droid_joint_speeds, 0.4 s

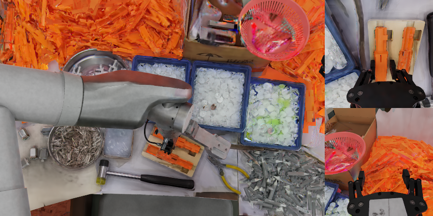R joints -5 14 31 -126 3 50 44, 462 -339 243, 93 22 -28, 24 -97 2, 70. L joints -95 14 118 -102 -50 51 -35, 307 -1 36, -3 -8 -100, -94 33 0, 27. Camera 118 14 1062, 25 2 -97, 7 -100 0

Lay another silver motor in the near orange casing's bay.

[0.00, 0.00, 0.00, 0.00, 0.00, 0.00, 0.00, 0.00, -0.02, 0.01, -0.01, -0.02, -0.01, 0.01, -0.01, 0.63]
